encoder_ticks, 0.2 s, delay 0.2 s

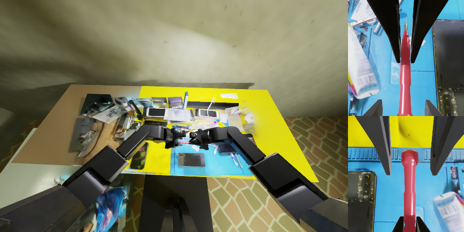R joints -7 25 30 -86 -7 62 29, 384 -77 84, 1 66 -75, 100 -2 0, 10. L joints 11 -17 -39 83 10 -55 -32, 387 -19 89, -2 -70 -71, -100 1 2, 36. Torso joints 0. Base. Camera 218 24 677, 50 0 -87, 0 -100 1
1974,2331,2386,1066,1966,2753,2374,10,2176,1859,1601,2992,2160,1421,1679,36,0,0,0,2048

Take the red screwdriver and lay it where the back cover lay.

1974,2331,2386,1066,1966,2753,2374,3,2178,1869,1593,2976,2141,1427,1695,36,0,0,0,2048
